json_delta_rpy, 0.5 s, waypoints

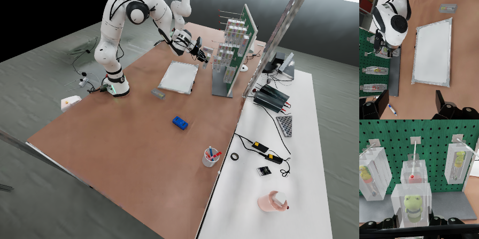R 546 4 207, 80 29 -52, 33 -94 -1, 45. L 38 81 497, 62 -19 -76, -78 -27 -57, 75. Camera 851 -1152 876, -24 55 -80, 88 47 6

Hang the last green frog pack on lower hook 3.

{"right": {"position": {"x": 4.8, "y": 2.8, "z": -4.1}, "rotation": {"roll": 0.0, "pitch": 0.0, "yaw": 0.3}, "grip": 0.05}, "left": {"position": {"x": 0.1, "y": 0.0, "z": 0.0}, "rotation": {"roll": -0.1, "pitch": 0.1, "yaw": 0.0}, "grip": 0.85}}
